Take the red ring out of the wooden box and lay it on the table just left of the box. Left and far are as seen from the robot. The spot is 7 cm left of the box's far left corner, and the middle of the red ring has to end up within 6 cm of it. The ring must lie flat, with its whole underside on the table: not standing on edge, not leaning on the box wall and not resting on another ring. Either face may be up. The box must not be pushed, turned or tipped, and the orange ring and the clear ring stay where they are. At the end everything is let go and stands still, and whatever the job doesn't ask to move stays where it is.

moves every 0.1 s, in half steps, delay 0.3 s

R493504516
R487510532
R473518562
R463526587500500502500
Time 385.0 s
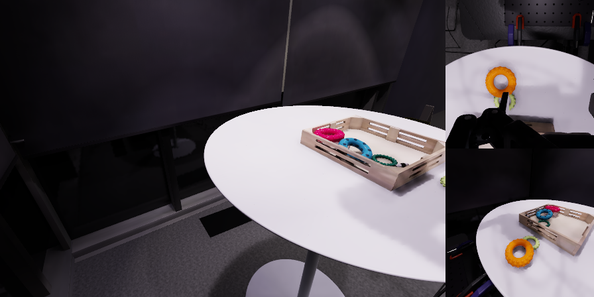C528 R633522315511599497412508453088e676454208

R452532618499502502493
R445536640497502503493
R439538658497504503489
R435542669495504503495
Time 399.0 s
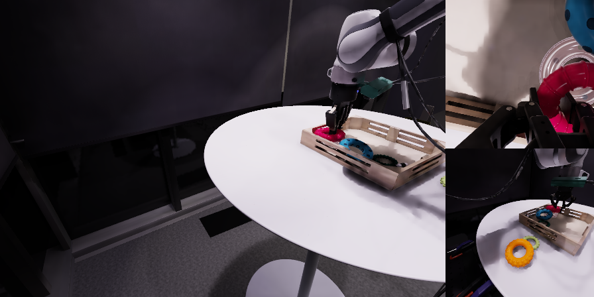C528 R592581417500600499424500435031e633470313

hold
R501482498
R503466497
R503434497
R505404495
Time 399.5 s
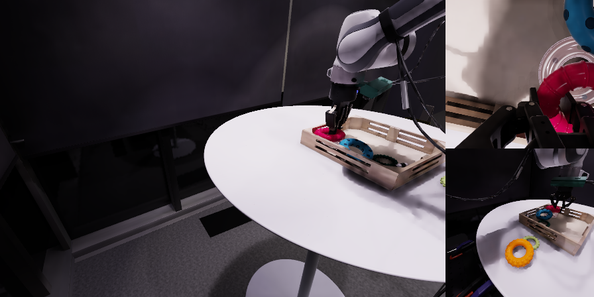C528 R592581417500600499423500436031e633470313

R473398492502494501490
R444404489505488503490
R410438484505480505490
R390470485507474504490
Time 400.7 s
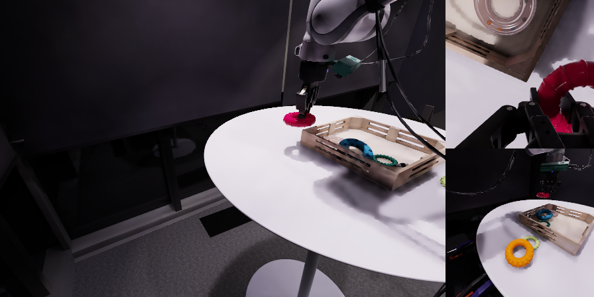C528 R558565413495600503439500420030e624472311

R493578524507490503490
R499556521507490503490
R501534520506492501490
R502520518506492501490
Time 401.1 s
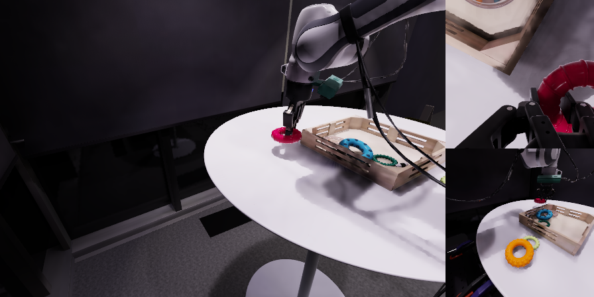C528 R553580413494600504443500418030e620479314

R502512518506492501490
R502510518508492500490
R502506518508492500490
R502504516506492501490
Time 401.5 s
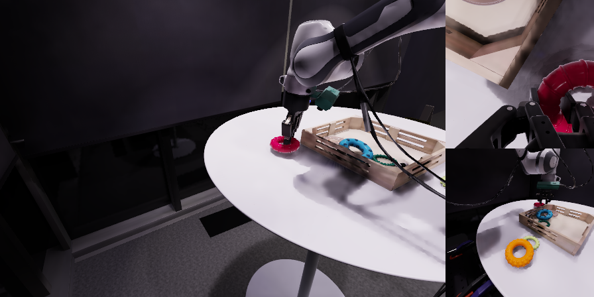C528 R553585414494600504443500418030e619482315

R502502516506494501490
R502500516506494501490
R501500514506494501490
R503500514506494501490
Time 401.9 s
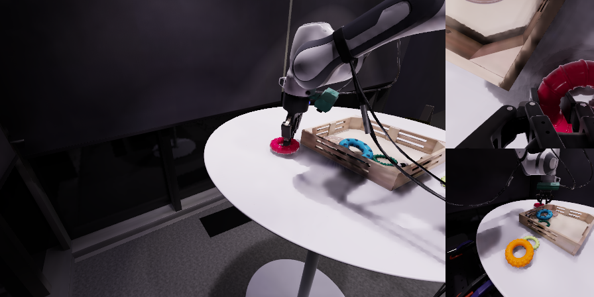C528 R552586414494600505443500418030e619482315

R503500512506494501490
R504500507504494501490
R503502503
hold
R501500496
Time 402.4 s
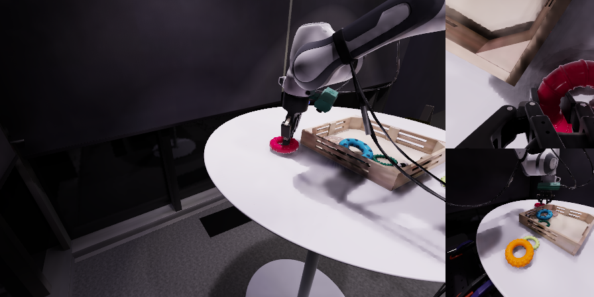C528 R552586416494600507445503416030e619483316

R501500494
R499500494
R501500494
R501498496
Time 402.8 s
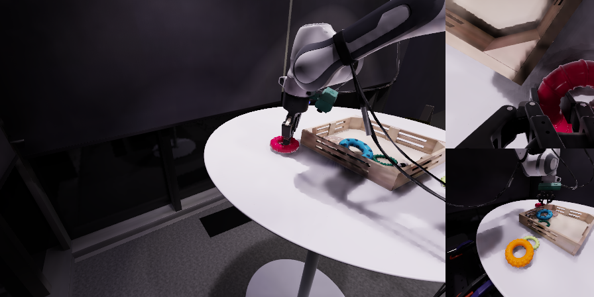C528 R553586417494599508446503416030e620483316

R503498495
R503496497
R503496497
R503496497
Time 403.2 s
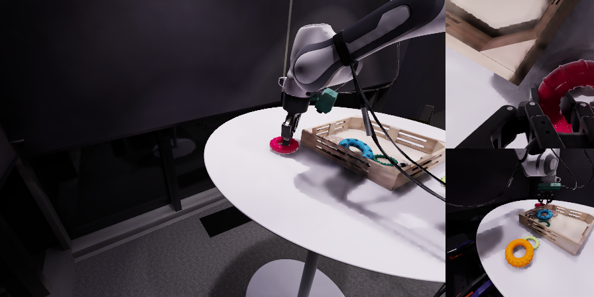C528 R553587416493599508446503416030e620483316

R501496496
R501496496
R501496498
hold
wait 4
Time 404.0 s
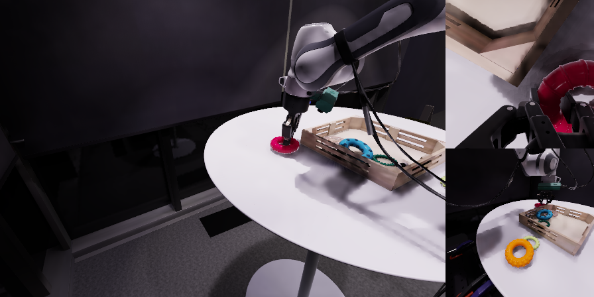C528 R553586416493599508446503416030e620482316

R500500500500502500520
R500500502500502500520
R500500502500502500520
R500500502500502500514
R498500500500502500505
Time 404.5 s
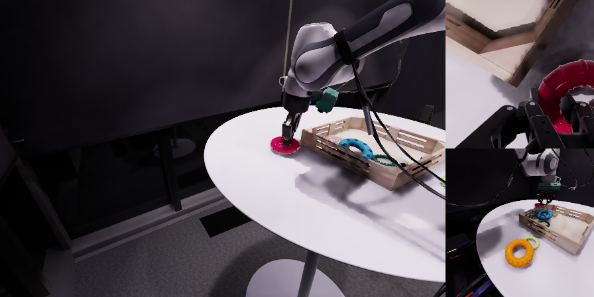C528 R553586416493599508446503416036e620482316

R498500500
hold
hold
hold
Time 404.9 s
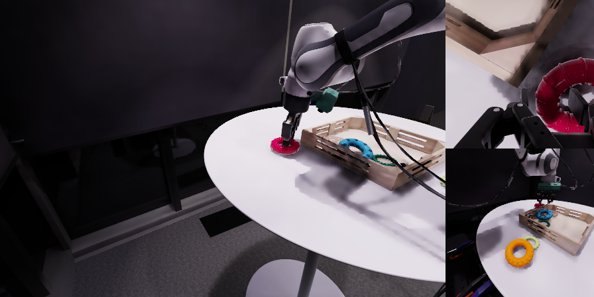C528 R553586416493599508446503416050e620482316

hold
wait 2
R500480500
R501462498
R503430495
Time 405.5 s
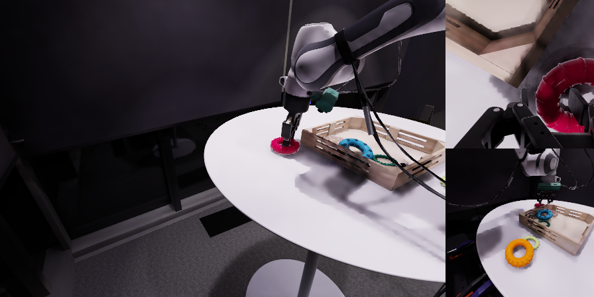C528 R553586416493599508446503416050e620481315

R508408490
R512392483
R513386478
R513396476
R513410476494498499500
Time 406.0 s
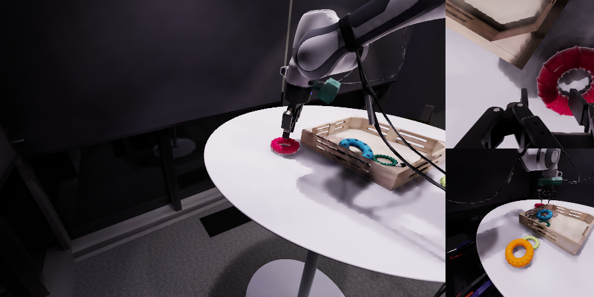C528 R553575417493599510446504416050e621477313

R510446479494498499500
R504476483494498499500
R502498483492498500500
R501508485492498502500
